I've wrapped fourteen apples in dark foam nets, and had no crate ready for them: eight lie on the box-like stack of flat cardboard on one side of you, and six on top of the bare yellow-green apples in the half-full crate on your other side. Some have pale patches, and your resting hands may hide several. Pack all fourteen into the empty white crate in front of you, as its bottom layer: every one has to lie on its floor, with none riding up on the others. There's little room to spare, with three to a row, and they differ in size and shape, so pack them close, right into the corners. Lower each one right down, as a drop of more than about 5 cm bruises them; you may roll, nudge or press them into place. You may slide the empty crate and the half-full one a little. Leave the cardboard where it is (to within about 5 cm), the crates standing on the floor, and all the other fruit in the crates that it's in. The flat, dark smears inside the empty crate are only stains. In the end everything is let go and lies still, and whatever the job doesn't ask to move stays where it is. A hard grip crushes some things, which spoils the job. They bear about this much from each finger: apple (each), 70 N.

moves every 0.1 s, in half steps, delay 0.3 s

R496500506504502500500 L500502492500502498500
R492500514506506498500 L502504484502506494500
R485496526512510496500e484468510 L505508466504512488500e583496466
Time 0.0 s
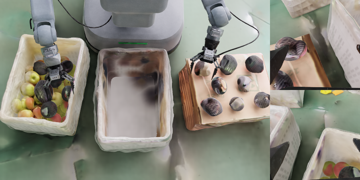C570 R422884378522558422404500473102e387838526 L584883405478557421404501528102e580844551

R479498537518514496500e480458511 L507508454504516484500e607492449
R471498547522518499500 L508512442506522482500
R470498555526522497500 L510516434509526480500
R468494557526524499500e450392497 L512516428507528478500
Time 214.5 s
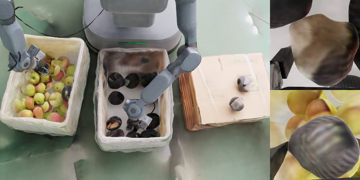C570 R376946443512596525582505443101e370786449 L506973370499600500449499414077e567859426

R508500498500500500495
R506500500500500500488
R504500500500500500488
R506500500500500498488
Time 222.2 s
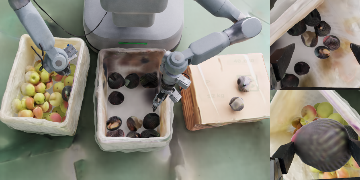C570 R417886422488594532562532429078e388748444 L534896374482591464445460426086e627827446

R552498497490506498500 L544502517498508494500
R552498499492508498500 L544504517498510492505
R564498492490512498500 L555508524498514490505
R576498492490512496500e503514480 L571512528498512486500
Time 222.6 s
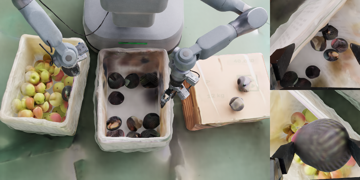C570 R429885421490597524556525421078e389747443 L545896378484592463438462431086e633823455

R550498495494508496500e496516488 L545508521498508492500e515482538
R554500497496508494500 L541508521498510492500e513480538
R566500492498512492500 L555508522498512490500
R576500492498512490500 L571510526498514488500
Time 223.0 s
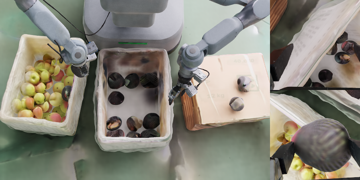C570 R440885419493598518550519415078e391748440 L556897382487592463430465437090e638816464

R548500489498510494500 L547508519500510492500
R548500491500510494500 L547510523500508490505
R564500488502512492500 L555510524500512490505
R574500486502512490500 L571512530500514488500
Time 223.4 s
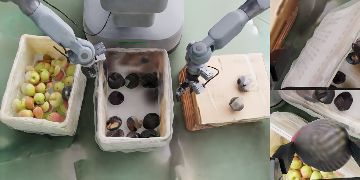C570 R453885418500598518543516411078e392751435 L567898386490592463423469444090e641808472

R548500489500508494500 L547508519500508490500
R548500489500510494500 L549510521500508490500
R564500490502514490500e531498471 L555510524500514490500
R574500486502514490500e539498467 L573512530502514486500
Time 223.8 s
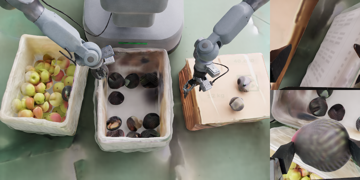C570 R465885416507598519537515408078e396753430 L578900390493593463417474450095e642800479

R544500489502508494500 L549510521502508490500
R548500489502508494500 L551510521500508492500
R564500488504512492500e535502473 L559510524500512490500
R574500486504512490500e543500469 L577514530502512486500
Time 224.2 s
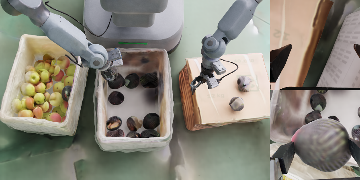C570 R477885415514597520530515406078e401754424 L588901394497593463412480458095e642791485

R546500487500508494500 L549510519502508492500
R548500489502510494500 L551508521502508492506e494460508
R562500490504512492500e535502477 L561506522502512490506e492452508
R574500486504512490500e545502473 L577506528504512486500
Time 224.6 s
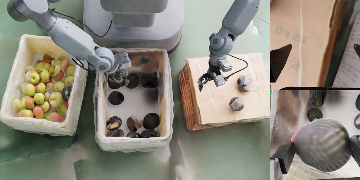C570 R489885413521595522524517404078e407755419 L599903399500593463407486465095e642783490

R546500487502508494500 L551506519504508492500
R548500489504510494500 L551500519506508494500
R564498488506512492500e537506479 L561494522510512494500
R574498486506512490500e545506475 L577490524512512492500
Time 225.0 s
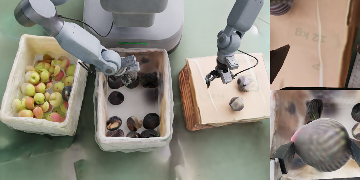C570 R500885412527593523517518403078e414756415 L610903403503593464404492472100e640775492

R546500485502508494500 L554492513508508496500
R542510489502510494500 L556488514510508498500
R552516491506514494500 L563484520516512498500
R560520494508514494500e535528475 L582478518516514496500e488460482
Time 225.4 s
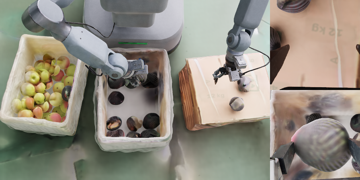C570 R512884410534591524511522403078e420758411 L620902407502596471402496480100e638770494

R536510491504508496500e526510487 L552486507508508498500e489460474
R524526493502508498500 L556500514508508496500
R524548493504514500500 L559510522512512498500
R526556499506514500500 L575508522512512496500e495480466
